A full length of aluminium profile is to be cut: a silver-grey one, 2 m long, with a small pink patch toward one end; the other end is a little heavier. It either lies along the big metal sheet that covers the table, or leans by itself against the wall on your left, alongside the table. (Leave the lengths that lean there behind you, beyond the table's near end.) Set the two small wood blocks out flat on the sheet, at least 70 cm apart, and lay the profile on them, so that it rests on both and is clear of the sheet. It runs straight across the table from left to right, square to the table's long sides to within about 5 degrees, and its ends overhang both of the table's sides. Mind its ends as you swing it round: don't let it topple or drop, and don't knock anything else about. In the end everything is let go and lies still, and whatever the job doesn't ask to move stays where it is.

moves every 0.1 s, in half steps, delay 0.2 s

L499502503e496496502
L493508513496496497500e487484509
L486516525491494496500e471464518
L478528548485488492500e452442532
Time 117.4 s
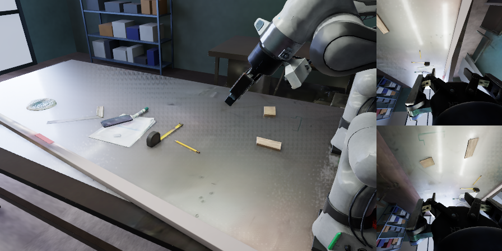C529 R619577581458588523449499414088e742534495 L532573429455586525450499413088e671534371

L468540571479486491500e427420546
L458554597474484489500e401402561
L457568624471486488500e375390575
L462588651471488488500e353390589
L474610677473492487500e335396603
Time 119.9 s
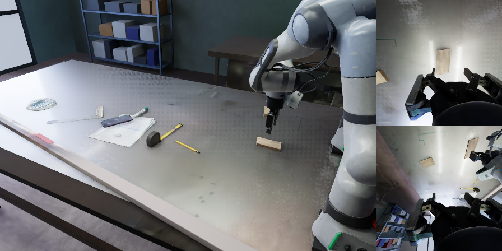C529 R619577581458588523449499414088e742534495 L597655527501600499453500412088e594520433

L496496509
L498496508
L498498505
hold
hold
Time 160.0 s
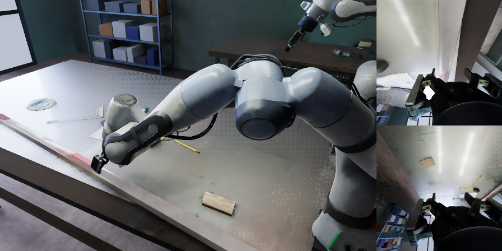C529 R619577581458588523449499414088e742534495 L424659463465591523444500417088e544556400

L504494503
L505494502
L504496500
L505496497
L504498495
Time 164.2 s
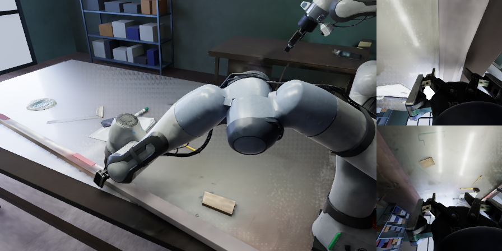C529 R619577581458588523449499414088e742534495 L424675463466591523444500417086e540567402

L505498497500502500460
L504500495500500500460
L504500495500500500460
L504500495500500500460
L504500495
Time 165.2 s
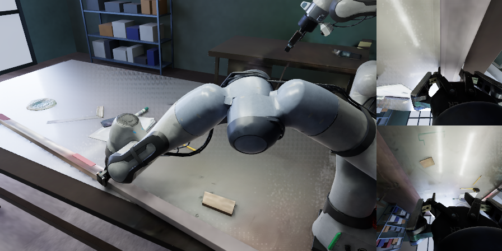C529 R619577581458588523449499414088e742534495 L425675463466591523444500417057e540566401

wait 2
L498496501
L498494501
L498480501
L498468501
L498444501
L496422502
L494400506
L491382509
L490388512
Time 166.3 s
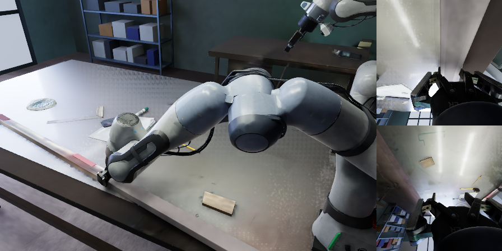C529 R619577581458588523449499414088e742534495 L426673461467591523444500417057e541563400

L491402514
L494428514
L492448515
L492460515
L489462517
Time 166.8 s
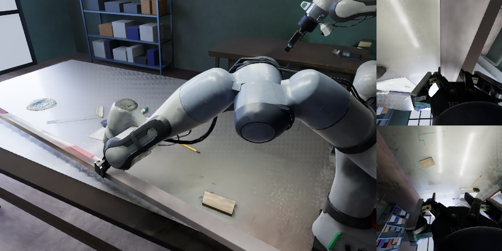C529 R619577581458588523449499414088e742534495 L426662461466592521443498418057e543557399

L487458518
L484456517505498502490
L483458516
L486466512
L489480506
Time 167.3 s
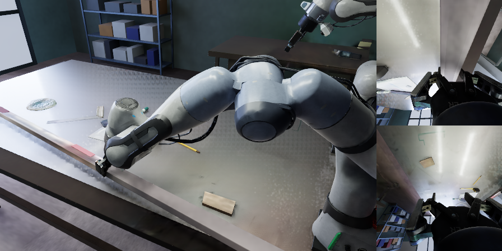C529 R619577581458588523449499414088e742534495 L426660462466591523443499418057e544556399

L494496501
L497508499
L500512500
L498512501
L496510502
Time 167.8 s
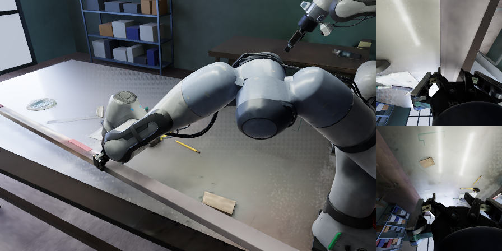C529 R619577581458588523449499414088e742534495 L425656463466591523444500417057e544555399

L496508502
L495504503
L494500501
L492498502
L493496504
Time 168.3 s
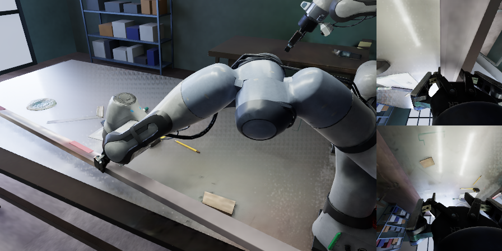C529 R619577581458588523449499414088e742534495 L426658463467592523444500417057e544556399

L495498503
L497500504
hold
hold
hold
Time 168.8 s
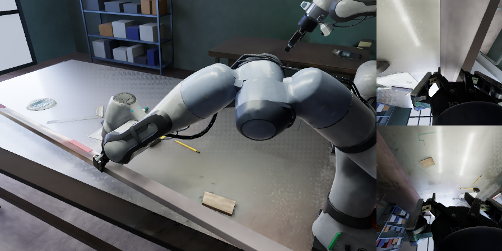C529 R619577581458588523449499414088e742534495 L425657463466591523443500418057e544556400

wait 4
L504490503
L506484508
L516466517500504500490
L523450526
L542430541499510498490
L558420551499514498490
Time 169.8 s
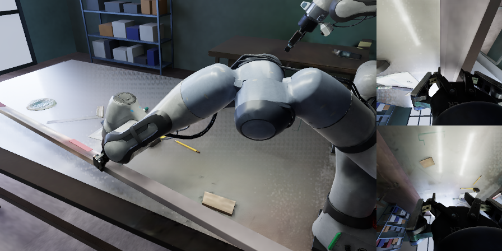C529 R619577581458588523449499414088e742534495 L425656465465591524443500418057e544555400

L576422555495518496490
L589432553493522495490
L592444546493522495490
L593458543493522495490
L595468543494524494490
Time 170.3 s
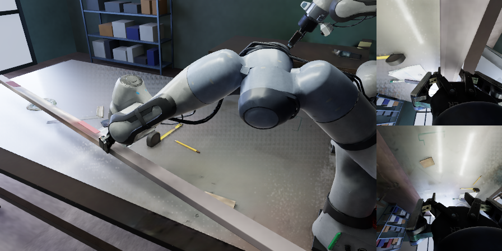C529 R619577581458588523449499414088e742534495 L431643478466590529436500423057e548549402

L595472543495524496490
L574480524495518496490
L574480524495518496490
L577480530495520496490
L586478538496522497490
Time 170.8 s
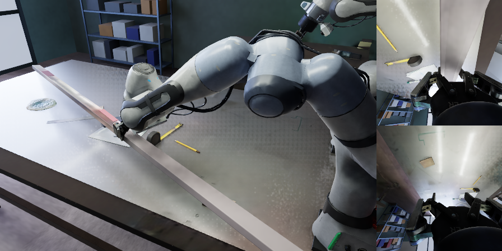C529 R619577581458588523449499414088e742534495 L443639489471590532426500433057e551543403

L573480527495518498490
L580480528495520498490
L585480528495522498490
L592480533495524498490
L577482521495520498490
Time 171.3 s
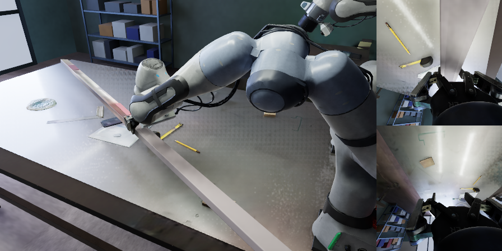C529 R619577581458588523449499414088e742534495 L454637499475590535419501442057e553541403

L580484519495520498490
L586486518495522498490
L595486522495524498490
L580486510496518500490
L584488510496520500490
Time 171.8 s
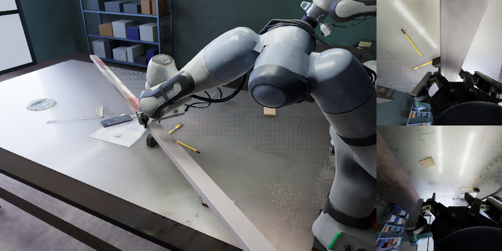C529 R619577581458588523449499414088e742534495 L466636507481590538412501453057e555538404

L589488510496522500490
L598488514496524502490
L581488507496520502490
L586488509496520502490
L589488510497522504490
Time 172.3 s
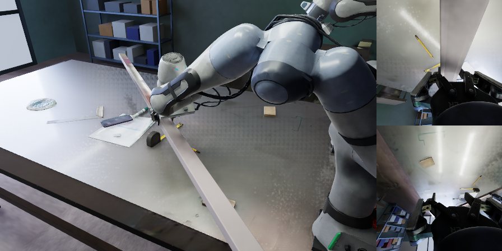C529 R619577581458588523449499414088e742534495 L480636513487591540406502466057e557536403

L598488514499522503490
L579488508499518503490
L583490508497520504490
L587492506497522504490
L597492508497524504490
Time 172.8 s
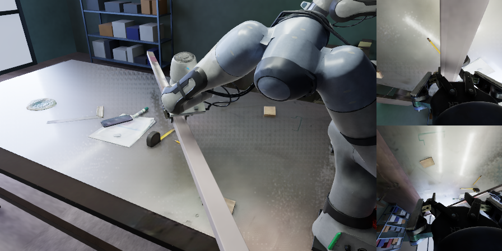C529 R619577581458588523449499414088e742534495 L494637518493591541402502478057e559534402

L578490502497520504490
L583492499498520505490
L586496495498522505490
L596498494498524505490
L575496492498518505490
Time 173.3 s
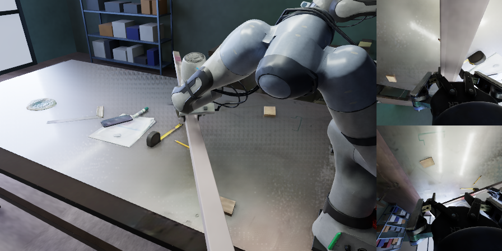C529 R619577581458588523449499414088e742534495 L508638522499591542400502492057e560532402

L579500487498520505490
L582502484498522505490
L593504483499524507490
L575500483499520507490
L578504481499520507490
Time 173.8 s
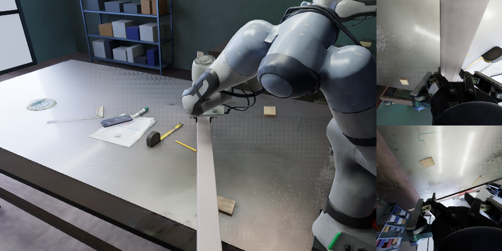C529 R619577581458588523449499414088e742534495 L522641523505591542400504505057e561531400

L582506479498522508490
L590510477498524508490
L573504480498520510490
L576508478498522510490
L580512476501522511490
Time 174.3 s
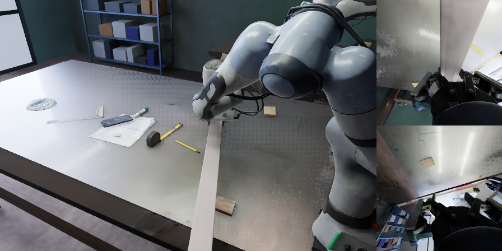C529 R619577581458588523449499414088e742534495 L537645521511591541402505517057e562531399

L588516474500524509490
L594522473500526509490
L598528471500528509490
L590526473500526509490
L586534475502524508490
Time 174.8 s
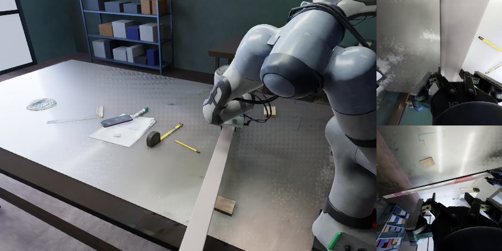C529 R619577581458588523449499414088e742534495 L551651518516591539405504530057e562530399

L583542477502522508490
L566536483504518507490
L559542487504516507490
L551540489504514507490
L541532492503510505490
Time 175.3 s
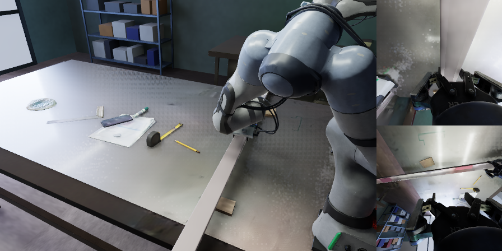C529 R619577581458588523449499414088e742534495 L563659514519591537409503541057e561531401

L537530494503508505490
L534526496503508505490
L530524498505508504490
L530514498504506503490
L528510501
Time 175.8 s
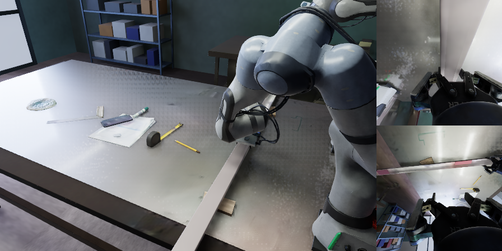C529 R619577581458588523449499414088e742534495 L566667512519591536410501544057e560533406

L527508504
L525510505
L525506505
L526506507
L527506508
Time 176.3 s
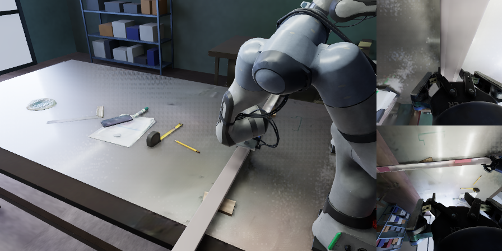C529 R619577581458588523449499414088e742534495 L566670511518592536411501545057e560533409

L526506507
L527504508
L527500508
L526498507
L528498506
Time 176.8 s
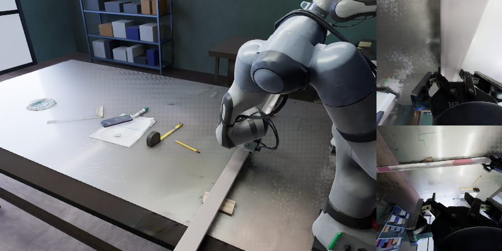C529 R619577581458588523449499414088e742534495 L566672512518591536411500545057e559534410

L527498504
L525498505
L522500504
L516500501
L511500499
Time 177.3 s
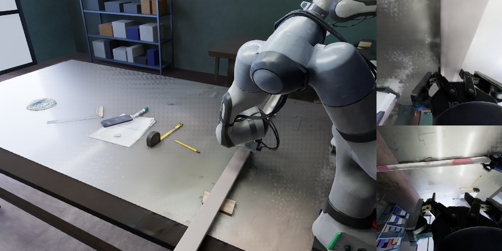C529 R619577581458588523449499414088e742534495 L568672513518591536411500546057e559534411

L505500497
L504500495
L502500495
L502500495
L500500496
L500500496
L500500496
L500500496
L500500496
L500500496
L498500496
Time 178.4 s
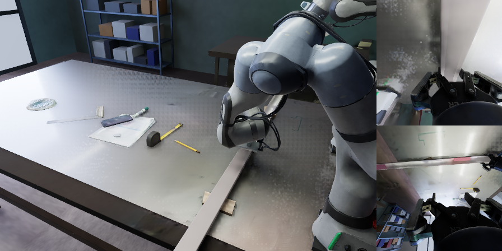C529 R619577581458588523449499414088e742534495 L570672513519591537411500546057e559535411

L498500496
hold
L498500496498500501532
L496500497498500501532
L497500499498500501532
L496500497498500501523
L497504495496500502510
L497506495
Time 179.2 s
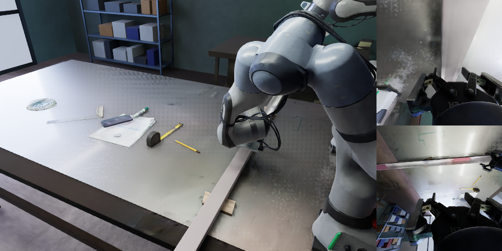C529 R619577581458588523449499414088e742534495 L570671513519590538411500546088e559535411

L497506495
L497506495
L497506495
L497504495
L498502496
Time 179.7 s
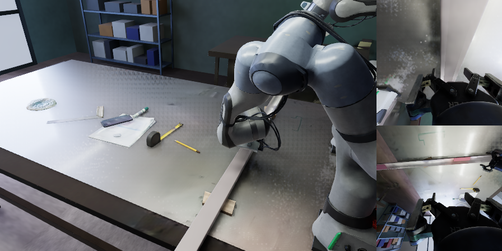C529 R619577581458588523449499414088e742534495 L570671513519591537411500546088e559535411

hold
hold
hold
hold
hold
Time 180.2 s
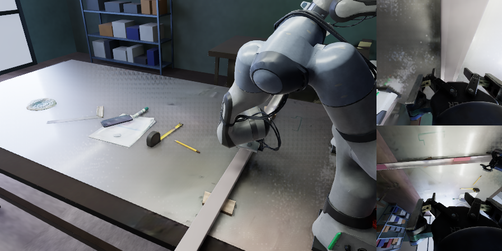C529 R619577581458588523449499414088e742534495 L570672512519591536411500546088e559534411

L500482500
L500464500
L502424492
L500392479
L499372455
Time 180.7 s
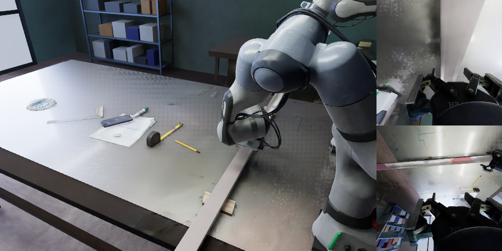C529 R619577581458588523449499414088e742534495 L570668513518592536412500547088e562532406

L499368435
L501370425
L502370427
L502386444509502495500
L503396467512504493500
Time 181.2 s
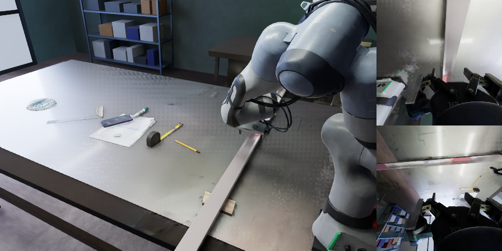C529 R619577581458588523449499414088e742534495 L570647502516593532410500545088e569526386

L506418494518504491500
L507434512519504488500
L506448520519504490500
L504454520516506492500
L500456521517504493500
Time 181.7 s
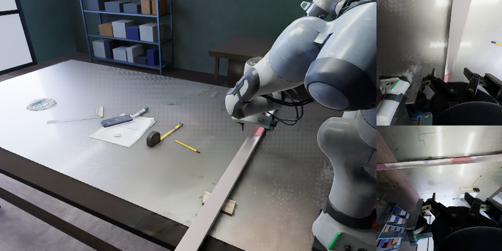C529 R619577581458588523449499414088e742534495 L571639496515594531410500544088e575525373

L497456520515504494500
L494460519515504494500
L494468514512504496500
L494478510507502496500
L498490505
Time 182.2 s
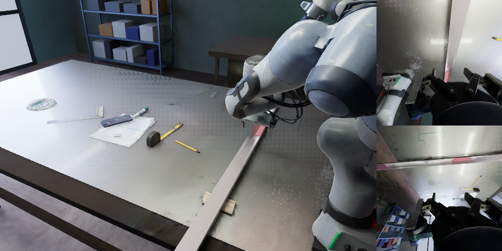C529 R619577581458588523449499414088e742534495 L571635497518592535411500545088e575527370

hold
L500504500
L500506500
L498506501
L498506501
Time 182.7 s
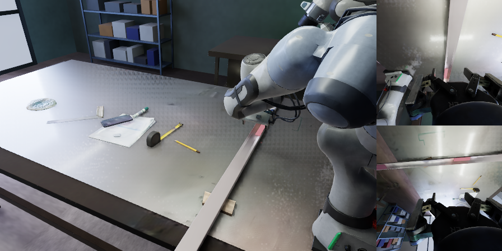C529 R619577581458588523449499414088e742534495 L571633498520591537411501546088e574529367

L498506501
L496506502
L496506502
L496506500
L495506498
L495504498
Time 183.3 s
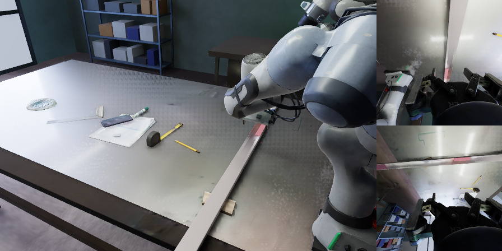C529 R619577581458588523449499414088e742534495 L571633498520591537411501546088e574529368

L496502500
hold
hold
hold
hold
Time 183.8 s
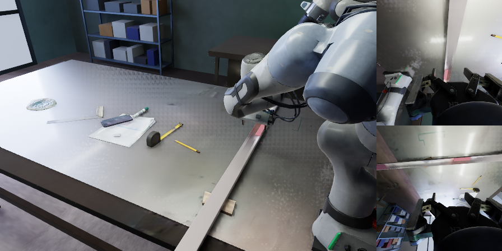C529 R619577581458588523449499414088e742534495 L570634498519591536411500546088e574528369

hold
hold
hold
hold
hold
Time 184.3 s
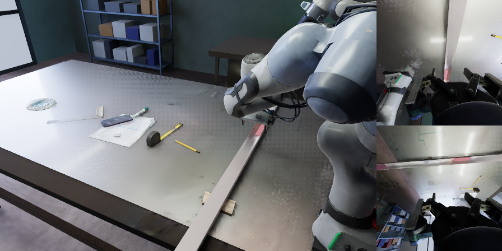C529 R619577581458588523449499414088e742534495 L570634498519591536411500546088e574528369

hold
hold
hold
hold
hold
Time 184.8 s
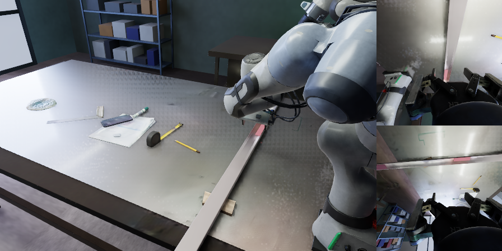C529 R619577581458588523449499414088e742534495 L570634498519591536411500546088e574528369

done
